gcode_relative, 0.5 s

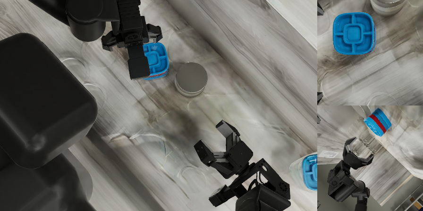R 301 -168 197, 0 100 0, -71 0 71, 107. L 329 120 115, 0 2 -100, -85 52 1, 107. Camera 145 -180 1201, 11 12 -99, 74 -68 0

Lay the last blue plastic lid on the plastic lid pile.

T2 G91 G1 X-23.1 Y67.2 Z44.1 A0.0 B0.1 C0.0 S106.6
